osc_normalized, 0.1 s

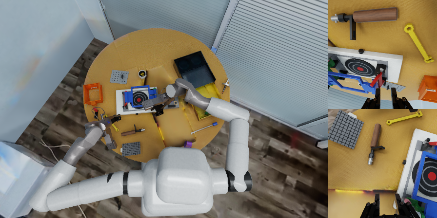R 381 103 128, -18 47 -86, 92 39 1, 29. L 359 320 136, 51 -15 -84, -6 97 -21, 20. Camera 38 52 1227, 31 -1 -95, -2 -100 0

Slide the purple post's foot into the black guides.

[-0.046, -0.064, -0.006, -0.010, -0.005, 0.069, 0.02, 0.000, 0.000, 0.000, 0.000, 0.000, 0.000, 0.41]
